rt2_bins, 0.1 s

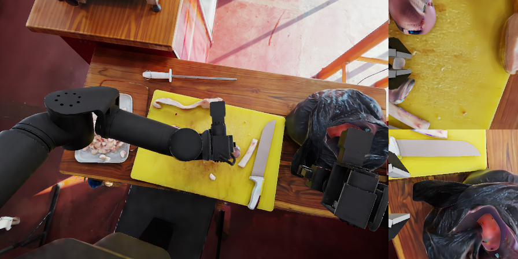R 323 -407 186, 21 -20 -96, -3 -98 19, 54. L 335 -149 51, 10 -18 -98, 33 -92 20, 17. Camera 240 -70 734, 18 6 -98, 31 -95 0

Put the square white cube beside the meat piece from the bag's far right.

0 128 128 128 128 128 128 125 128 128 126 128 128 128 219
